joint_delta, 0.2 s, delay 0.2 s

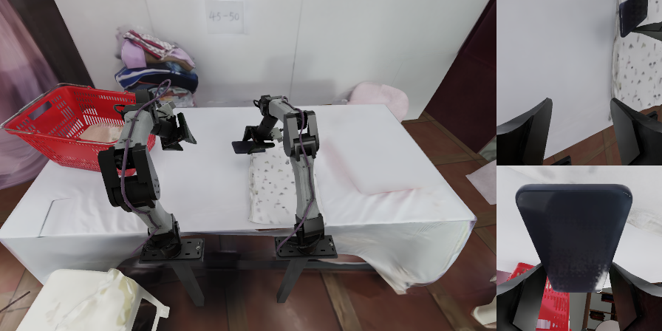R joints 12 129 112 -64 -19 85, 437 -43 85, 6 34 -94, -94 -30 -17, 68. L joints 11 81 73 -51 34 -5, 322 195 205, 53 -46 -71, -5 -85 52, 65. Camera -338 -4 799, 68 -4 -74, -3 -100 2

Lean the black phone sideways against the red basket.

R558425409635394494459 L497502406662619425499
